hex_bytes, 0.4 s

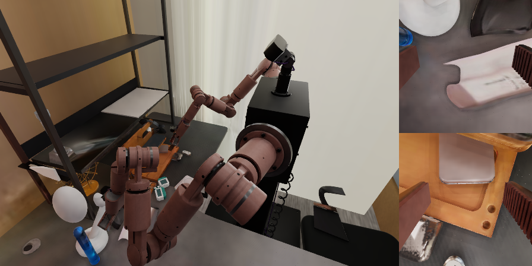R -163 731 943, -50 86 0, -2 -1 100, 66. L -292 667 442, -29 95 11, 37 0 93, 81. Camera 778, 0 56 83, 100 0 0

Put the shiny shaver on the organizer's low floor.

6FC65870B6B0736A8A348800800800800800800005
